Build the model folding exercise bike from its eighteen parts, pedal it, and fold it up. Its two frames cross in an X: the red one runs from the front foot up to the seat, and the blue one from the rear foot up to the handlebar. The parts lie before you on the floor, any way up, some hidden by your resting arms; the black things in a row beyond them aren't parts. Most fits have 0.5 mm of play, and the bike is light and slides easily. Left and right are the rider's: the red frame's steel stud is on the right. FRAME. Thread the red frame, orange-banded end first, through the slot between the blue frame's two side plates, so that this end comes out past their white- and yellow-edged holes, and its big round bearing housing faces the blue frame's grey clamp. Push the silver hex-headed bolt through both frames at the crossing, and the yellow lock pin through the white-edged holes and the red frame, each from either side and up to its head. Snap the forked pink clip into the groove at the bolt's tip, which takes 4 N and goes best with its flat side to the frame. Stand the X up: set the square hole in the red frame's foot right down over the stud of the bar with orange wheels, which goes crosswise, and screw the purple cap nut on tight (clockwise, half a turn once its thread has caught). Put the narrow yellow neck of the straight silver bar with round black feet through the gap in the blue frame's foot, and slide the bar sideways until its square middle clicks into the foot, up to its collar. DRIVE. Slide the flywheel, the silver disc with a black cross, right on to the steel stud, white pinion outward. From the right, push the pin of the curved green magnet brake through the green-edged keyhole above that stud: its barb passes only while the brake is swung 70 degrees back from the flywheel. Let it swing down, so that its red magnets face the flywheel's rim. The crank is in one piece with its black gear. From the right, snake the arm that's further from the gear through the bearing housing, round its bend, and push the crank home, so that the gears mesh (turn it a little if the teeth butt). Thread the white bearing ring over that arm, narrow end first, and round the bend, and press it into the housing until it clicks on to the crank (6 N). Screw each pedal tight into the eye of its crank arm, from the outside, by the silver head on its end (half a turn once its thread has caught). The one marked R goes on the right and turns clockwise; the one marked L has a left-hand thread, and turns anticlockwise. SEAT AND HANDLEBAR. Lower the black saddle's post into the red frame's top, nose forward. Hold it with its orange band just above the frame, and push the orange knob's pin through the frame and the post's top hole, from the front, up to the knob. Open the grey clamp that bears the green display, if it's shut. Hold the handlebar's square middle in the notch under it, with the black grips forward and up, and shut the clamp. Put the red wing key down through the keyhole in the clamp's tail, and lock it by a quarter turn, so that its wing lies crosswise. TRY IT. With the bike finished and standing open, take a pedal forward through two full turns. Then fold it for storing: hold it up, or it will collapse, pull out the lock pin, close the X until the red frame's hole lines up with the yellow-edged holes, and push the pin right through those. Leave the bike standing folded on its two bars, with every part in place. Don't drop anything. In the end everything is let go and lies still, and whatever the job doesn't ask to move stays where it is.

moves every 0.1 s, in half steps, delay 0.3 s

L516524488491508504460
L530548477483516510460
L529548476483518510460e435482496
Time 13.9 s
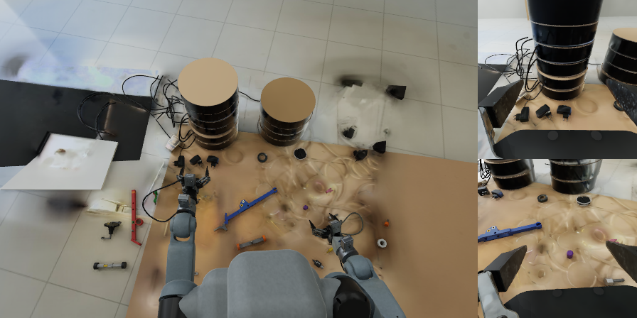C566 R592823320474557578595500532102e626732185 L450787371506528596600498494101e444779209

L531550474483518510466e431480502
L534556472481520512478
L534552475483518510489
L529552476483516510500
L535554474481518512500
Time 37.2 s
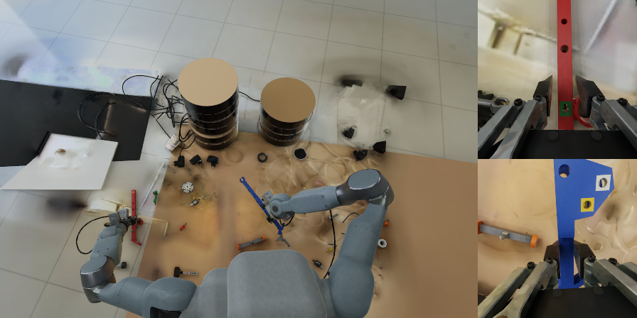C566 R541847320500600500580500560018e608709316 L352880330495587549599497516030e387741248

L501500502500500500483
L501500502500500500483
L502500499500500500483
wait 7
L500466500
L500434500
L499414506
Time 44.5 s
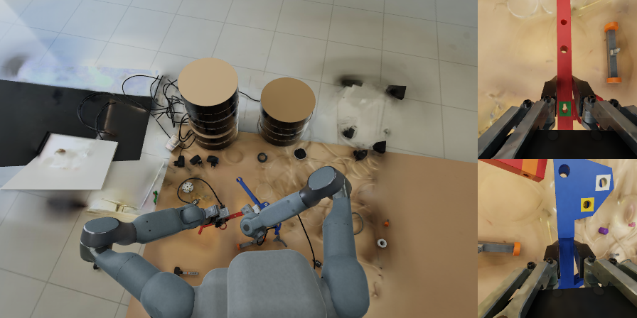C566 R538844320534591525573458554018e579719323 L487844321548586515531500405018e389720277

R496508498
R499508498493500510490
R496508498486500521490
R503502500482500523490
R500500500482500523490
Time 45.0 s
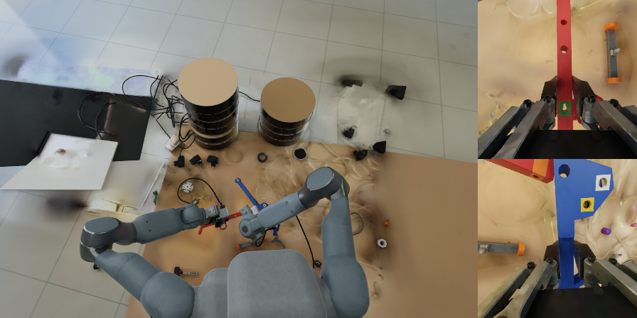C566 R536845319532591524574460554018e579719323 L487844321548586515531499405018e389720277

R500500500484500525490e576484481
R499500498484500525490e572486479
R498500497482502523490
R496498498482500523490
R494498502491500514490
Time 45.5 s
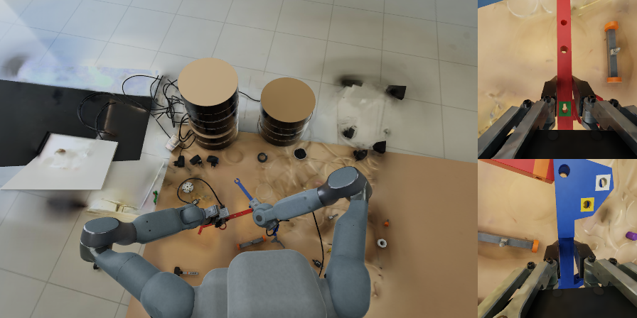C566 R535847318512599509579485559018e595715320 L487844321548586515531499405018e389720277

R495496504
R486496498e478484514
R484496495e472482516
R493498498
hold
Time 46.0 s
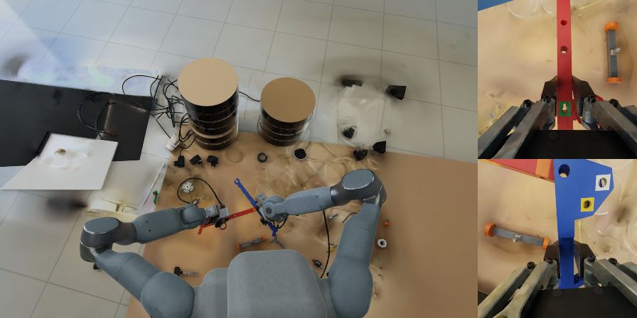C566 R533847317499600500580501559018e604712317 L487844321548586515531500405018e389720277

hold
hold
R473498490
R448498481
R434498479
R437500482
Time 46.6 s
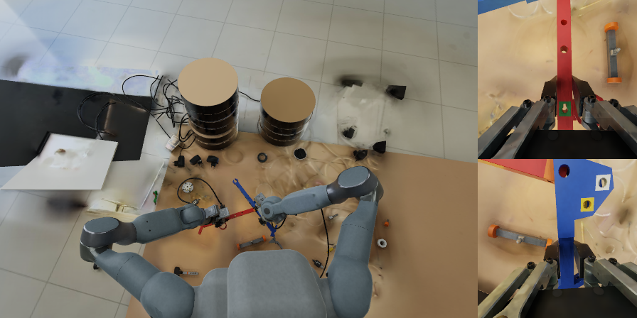C566 R531846317500600500580500560018e600711319 L487844321548586515531500405018e389720277

R438500484
R446500485
R460500490
R467502492e489530496
R472502493e494532492
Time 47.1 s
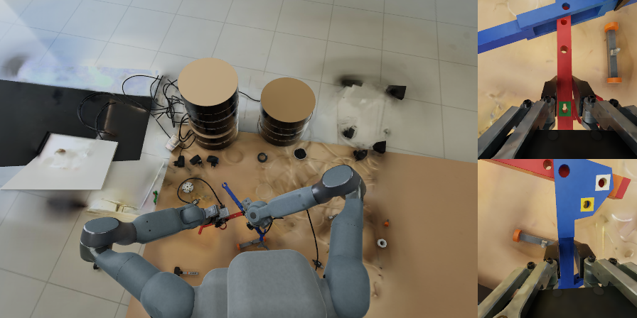C566 R516846311499600500580501560018e589715322 L487844321548586515531500405018e389720277

R473500490
R480500493
R482500496
R485500496
R489500498e504522492
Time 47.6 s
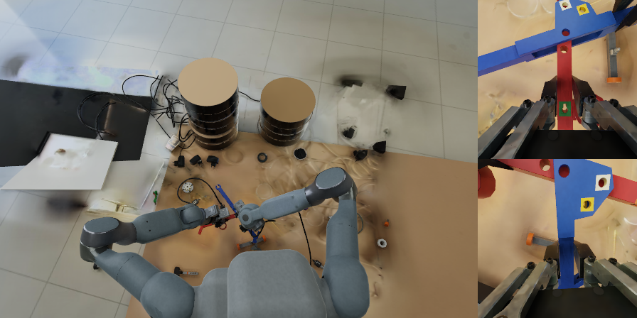C566 R509846309499600500580501560018e585720322 L487844321548586515531499405018e389720277

R490500500e508526491
R489500498
R492500499
R494500499
R496500501
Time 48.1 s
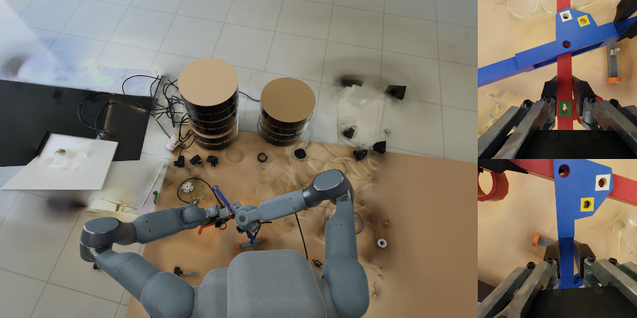C566 R506846308499600500580501560018e584723321 L487844321548586515531499405018e389720277

hold
hold
hold
hold
hold
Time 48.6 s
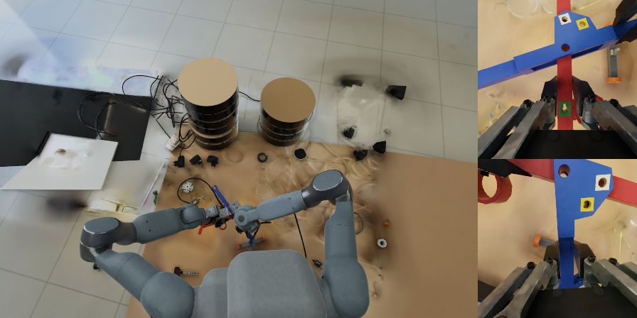C566 R505846308499600500580501560018e583724321 L487844321548586515531499405018e389720277

hold
hold
R500500500500500500514
R500500500500500500513
R500500500500500500511
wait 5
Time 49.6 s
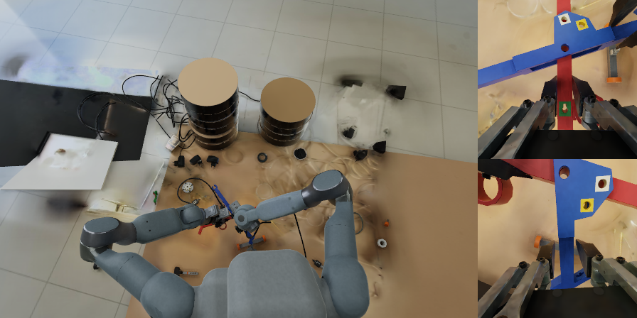C566 R505846308499600500580501560030e584724321 L487844321548586515531499405018e389720277

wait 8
R499492498503500510500
R499484498504500519500
R504470495505502526500
R504458495506500531500
R514452492506500531500e604484462
R522450489504500529500e605484453
R542470486502496516500 L508510511500490500490
R560488487502492503500 L518518521500482500490
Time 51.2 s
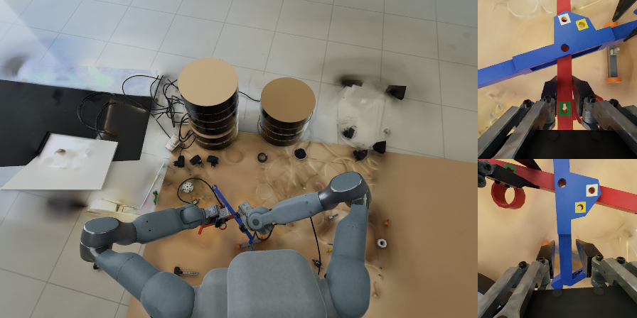C566 R505840309479598506579514560030e599721317 L487844321548586515531499405018e389721277

R571496492503492498500 L525524524499480498490
R572506486504486495500 L525524524499478498490
R570516480507478492500e541488472 L522526526500478500490
R565520476507478492500e534492475 L522524523500480500490
R562520473504480492500 L522524523499480498490
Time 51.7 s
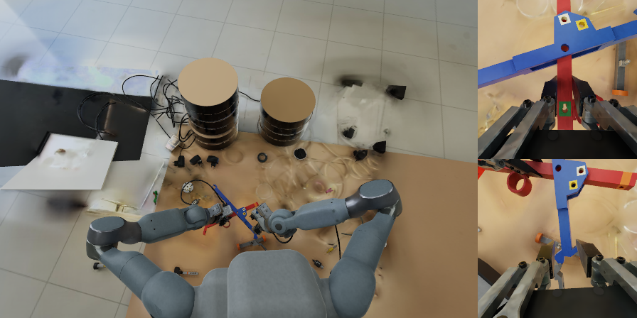C566 R518835307470595508574518565030e618715308 L490848325546586521543499410018e392725279

R565520474506476491500 L524524525499478498490
R564518479507478492500 L524524525499480498490
R566520475506478491500 L524528522499482498490
R568520477506478491500 L521534524500480500490
R563518478507478492500 L520536523500480500490
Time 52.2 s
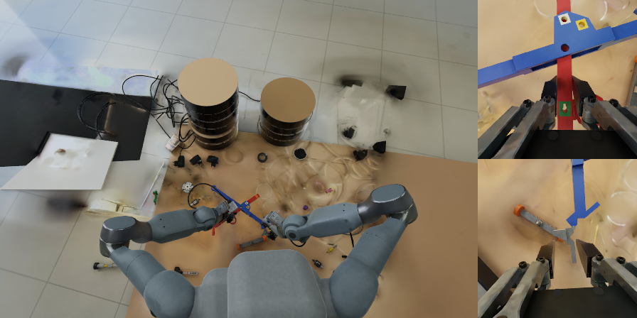C566 R535840303476597509559507580030e625712303 L496854331542586529559498420018e398734281

R566520478507478492500 L519540518499484498490
R569520476506478491500e509476496 L513544518500486500490
R568520477506480491500e504476499 L509544518500486500490
R566520478507478492500 L506548511500492500490
R569520478507478492500 L501552504
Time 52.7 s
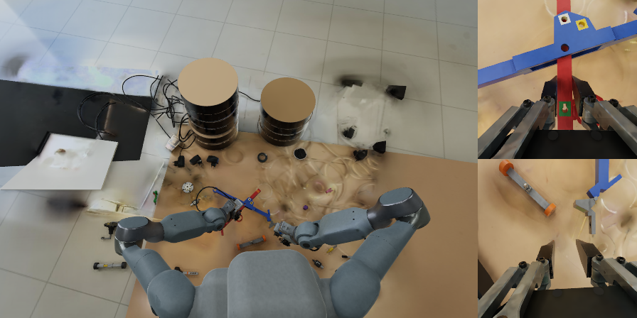C566 R551845298481597512541497591030e630708299 L501863336537586535571497430018e406743282

R570520480506480491500 L496552501
R568520481506478491500 L494532499
R570522480506478491500 L496510501
R570522480506480491500
R570522480508480491500
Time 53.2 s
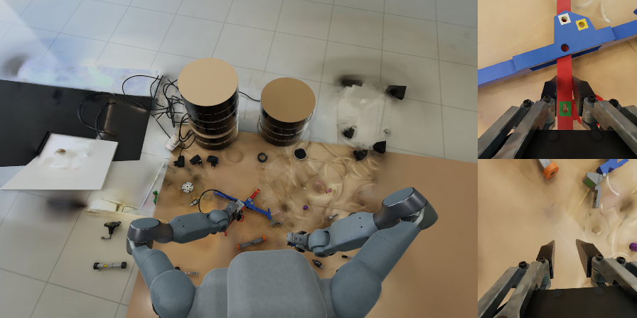C566 R567850293485598515521488597030e632704298 L502874338536586537575497434018e412750283

R573522480508478491500
R570522477506478491500
R570522477506478491500
R572522479508478491500
R569522478507480490500e510512487
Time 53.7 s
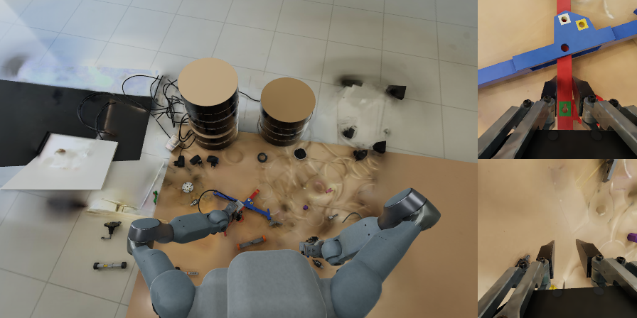C566 R583856289488597519499480598030e632703297 L502875338535586537575498434018e413751283

R569522476506478491500e514514482
R572522479507478490500
R573522478507480490500
R570522477506478491500
R572524476506478491500e516520475
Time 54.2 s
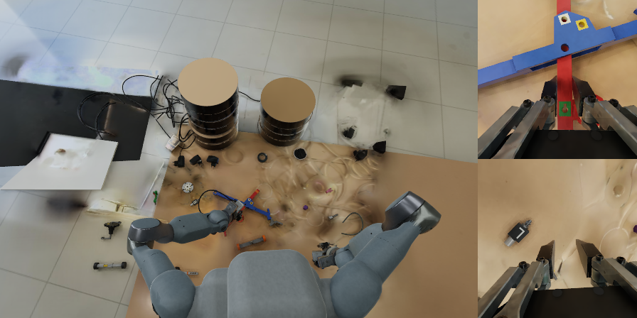C566 R600861285491596525477474594030e634706295 L502875338535586537575498434018e413751283

R569522478507478492500e522520469
R545514486505490494500
R526522498502494496500
R515532504502494499500
R516534508503494498500e503528488
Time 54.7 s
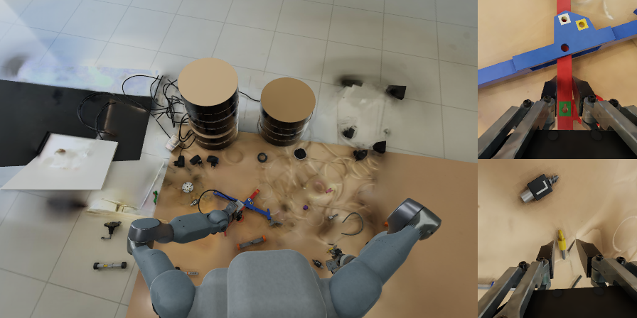C566 R615866280492595529458470586030e636711292 L502875338535586537575497434018e413751283

R512528506e505524486
R512522503502498499500
R510518503502496499500
R502512503
R500506503 L500506500
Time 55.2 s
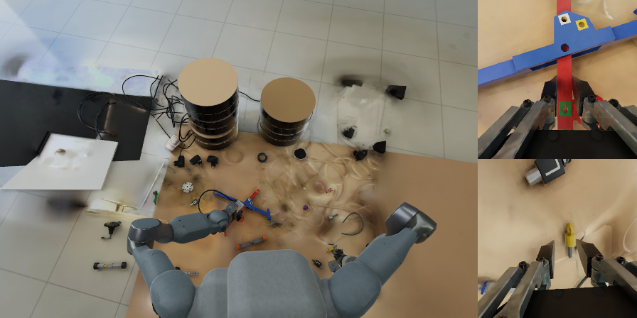C566 R620873280493595531454470583030e636716290 L502875338535586537575497434018e413751283

L500512500
L499518498
L499520496
L499514496
L499506498
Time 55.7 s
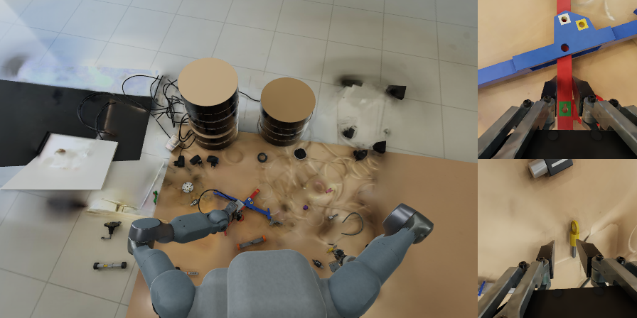C566 R621875280493595531452470582030e635718290 L502876339536586537575498434018e413751283

L500504497
L500504497
L499504496
L498504497
L498504497
L498504497
L498504497
L498504497
L498502497
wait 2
R491488502496502485500
R482474503493502470500
R464466505493502470500
R462464503491502472500
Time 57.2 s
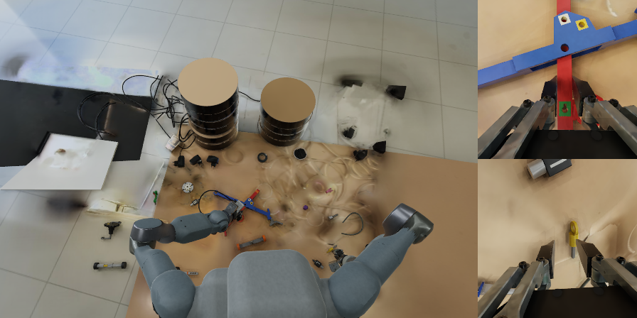C566 R621874280496595531452471583030e634718291 L502878339536586537575497434018e414752283

R466466501490502470500
R464466505492502469500e289526649
R485484506495494476500e324528605
R501502504496494485500e396522548
R512512499497498492500
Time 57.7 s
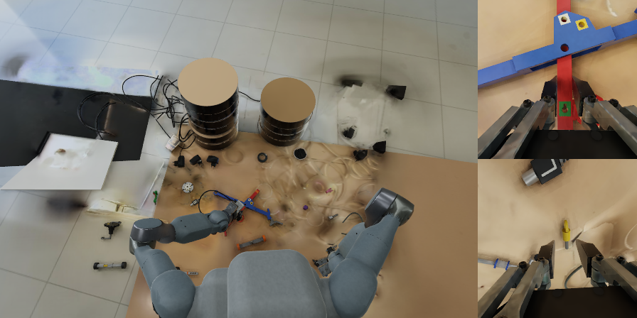C566 R616867282523594523450491586030e621718305 L502878339536586537575497434018e414752283

R511514502
R511512502499500496500e456516511
R508512501498500494500e445518514
R506512505
R511508502
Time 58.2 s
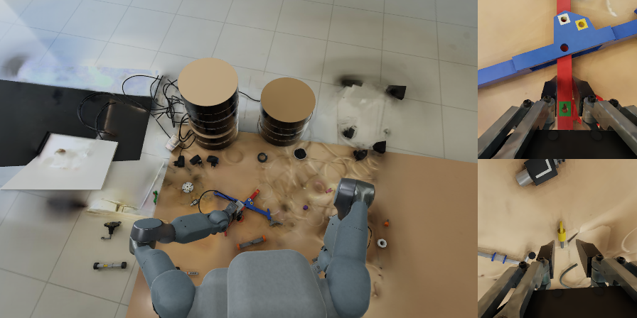C566 R615869283531592522448497585030e598723317 L502878339536586537575497434018e414752283

R509502498
R505500496e485502504
R505498496e485502504
R504498499
R506498498
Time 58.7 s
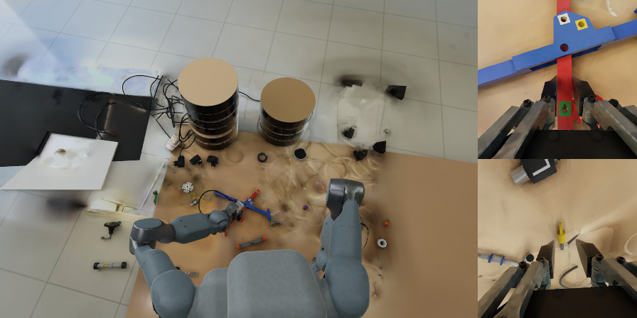C566 R615871284533592522448498585030e592725318 L502878339536586537575497434018e414752283

R506498498
R506498498
R504498499
R504498499
R504498499
R504498499
R504498499
R503498498
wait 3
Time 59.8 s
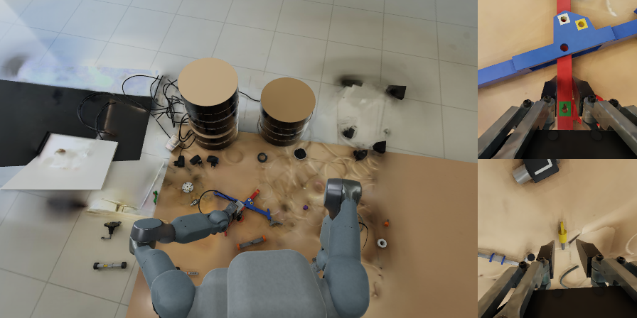C566 R616871284533592522448499585030e590726319 L502878339536586537575497434018e414752283

R510514503
R515526506499500498500
R518528507498498497500
R509518506
R508516504
R507516502
R505516504
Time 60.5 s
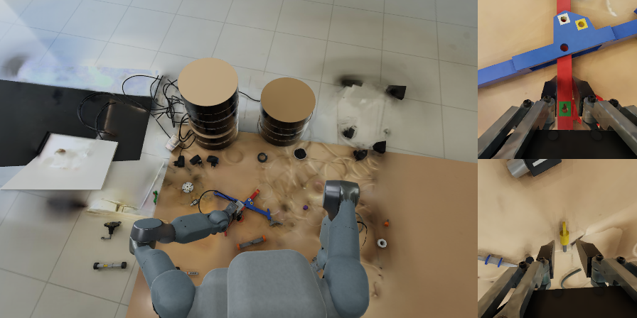C566 R618874284534592521447500585030e589728318 L502878339536586537575497434018e414752283

R504514502
R504514502
R504514502
R502512503
R502508503
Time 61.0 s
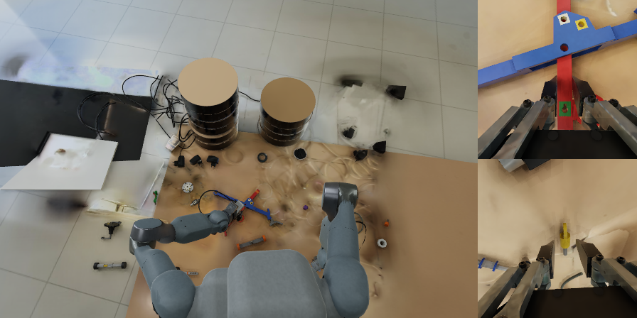C566 R620878285534592521447500585030e589730317 L502878339536586537575497434018e414752283

R500506500
Re510498497
R499502498498500501470e509498498
R500500500500502500470
R501500502500500500481
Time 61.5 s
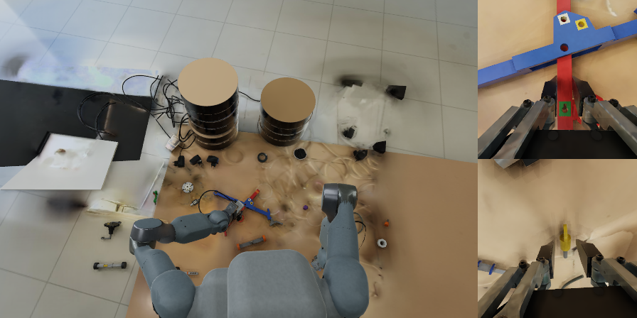C566 R620880286534592521447500585030e589732317 L502878339536586537575497434018e414752283

R501500502500500500488
R501500502500500500488
R501500502500500500488
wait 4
R501454502
R501408502
R477418512499504508490
R451450522496508518490
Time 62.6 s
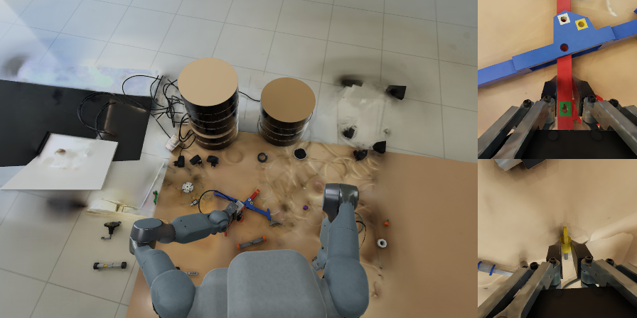C566 R620878286534592520447501585014e590730317 L502878339536586537575497434018e414752283

R447470530497508520490
R450480533497508520490
R442488533496510521490e532448499
R440490540497510522490e542450493
R435492544498512524490
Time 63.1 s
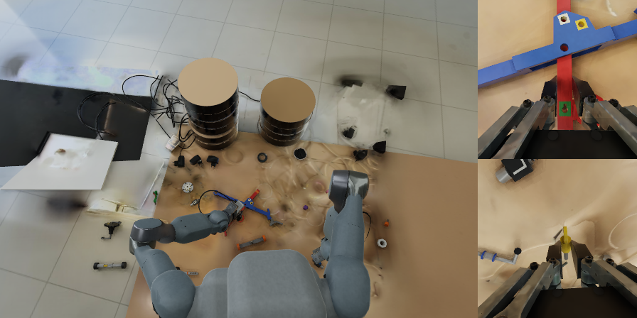C566 R611865291524596517451496587014e592712322 L502878339536586537575497434018e414752283

R435494546498510524490
R435494546497508522490e539468486
R436492545497510522490e550472480
R433492550498512524490
R434492549498510524490
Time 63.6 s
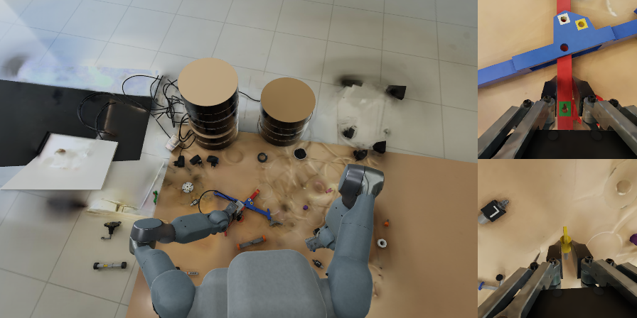C566 R596863299505599511460492591014e598702321 L502878339536586537575497434018e414752283

R436492548498510524490
R438494547498510524490e532498483
R438494547500510523490e532502483
R436492548498510524490
R434494542495510524490
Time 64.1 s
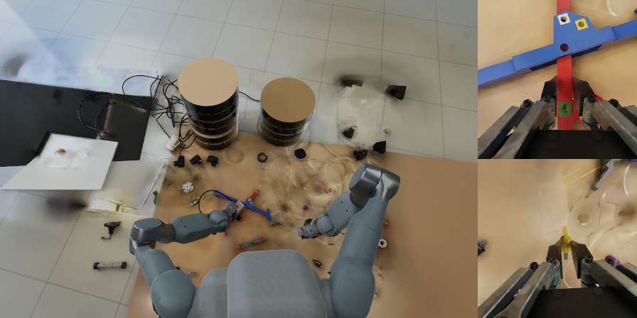C566 R580861309485599507471488595014e606698318 L502878339536586537575497434018e414752283

R438494544497512522490
R437494542497510522490
R437494542497510522490
R438494544498510524490e516528488
R438496541498510524490e518534487
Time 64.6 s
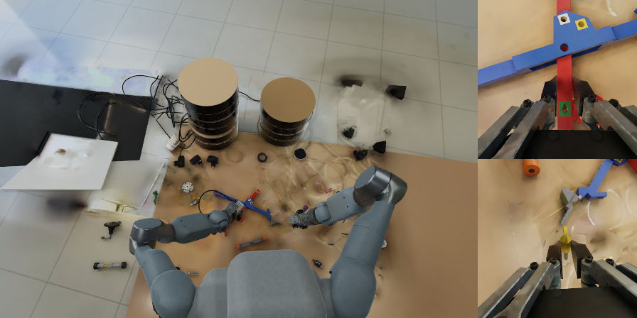C566 R564858319465593506482487598013e611700315 L502878339536586537575497434018e414752283

R438496541497512522490
R437494542495510524490
R437494542495510524490
R435496544497510522490
R434496539497510522490
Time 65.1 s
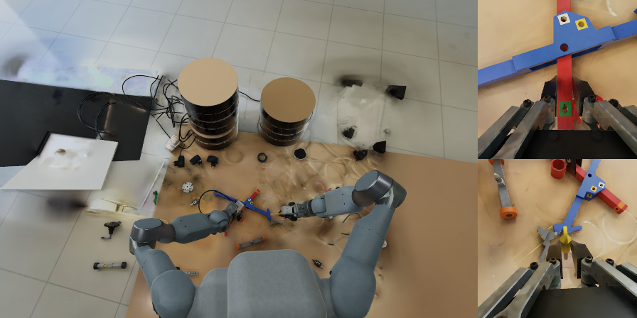C566 R548856329446584507494488599013e613706313 L502878339536586537575497434018e414752283

R436496541497510522490e500550487
R436494541497510522490e502556483
R435492544496512525490
R437494542496512525490
R442498539497510522490
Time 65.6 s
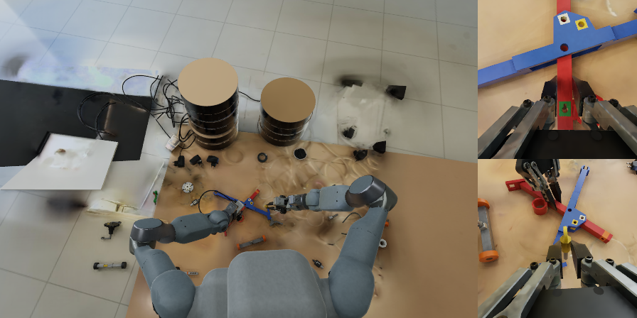C566 R532855339431572509504492600013e611716312 L502878339536586537575497434018e414752283

R448498534497508520490
R460498527498506514490e500546480
R473510518499504508490e502548476
R482518516499506506490
R487524510499504506490
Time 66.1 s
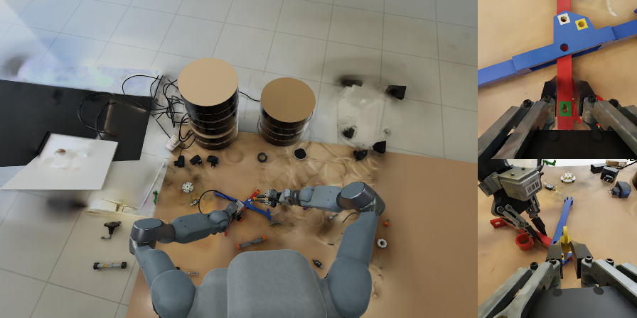C566 R518853348419557513513497599013e607728310 L502878339536586537575497434018e414752283

R485518506
R490516507
R490512507500502503490e500530480
R489510506e502534476
R492512506498504504490
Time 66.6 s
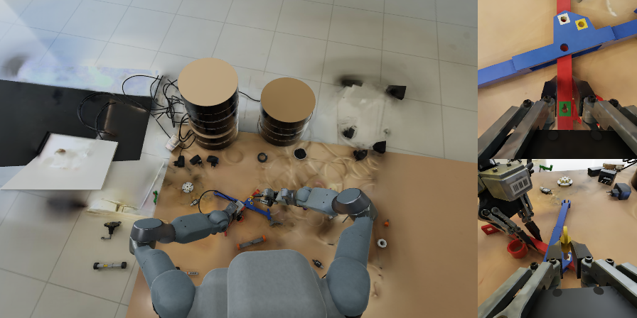C566 R514857351417554514516498599013e605737307 L502878339536586537575497434018e414752283

R493512508
R494506505
R494500502
hold
hold
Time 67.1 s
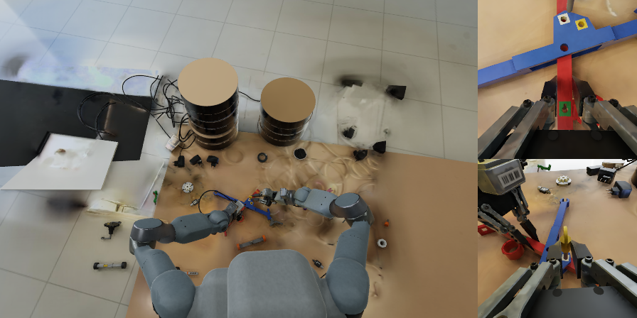C566 R513860352416553515517499599013e605743304 L502878339536586537575497434018e414752283

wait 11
R500502500500502503490
R498504501
R499508498
R497504500501502502490
R497504500e507516482
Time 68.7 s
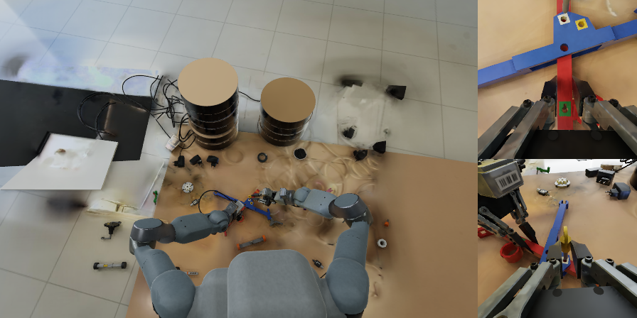C566 R512860352416551515518500598013e604744304 L502878339536586537575497434018e414752283

R499506498498502501490e507520480
R504506505
R506506505
R504506502
R499506498
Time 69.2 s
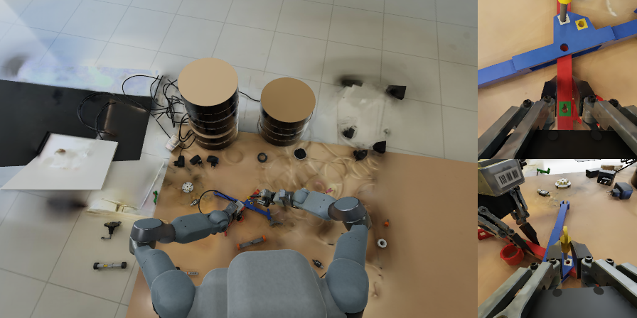C566 R511861352415550516519500598013e604747301 L502878339536586537575497434018e414752283

R499506498e502514486
R502506499e504514485
hold
hold
hold
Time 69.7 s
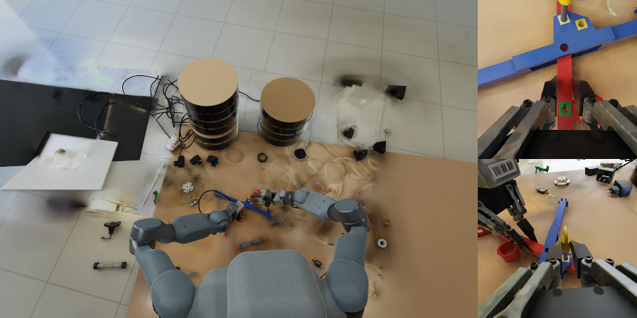C566 R511862352415550516519500598013e604749300 L502878339536586537575498434018e414752283

hold
R500504500
R500506500
R500506500503500500490
R502504499
R502506499
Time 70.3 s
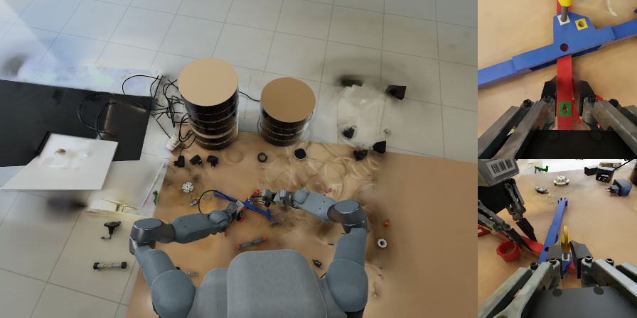C566 R511863352415550516519500598013e604750299 L502878339536586537575498434018e414752283

R500506500e505512486
R500504500e506510488
hold
hold
hold
